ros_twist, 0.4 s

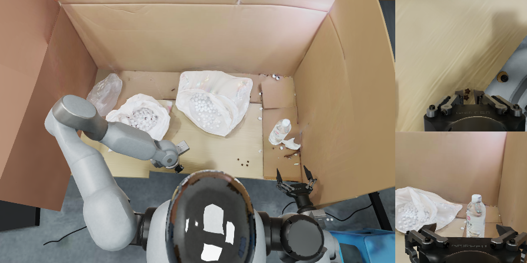R 256 -322 244, 95 15 -28, 15 -99 0, 102. L 297 122 16, 9 -12 -99, -81 -59 0, 19. Camera -22 17 1274, 37 2 -93, 4 -100 0

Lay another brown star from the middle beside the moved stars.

right_twist: {linear: {x: 0.000, y: 0.000, z: 0.000}, angular: {x: 0.00, y: 0.00, z: 0.00}}
right_gripper: {position: 0.102}
left_twist: {linear: {x: 0.000, y: 0.001, z: -0.008}, angular: {x: 0.00, y: -0.01, z: 0.00}}
left_gripper: {position: 0.001}
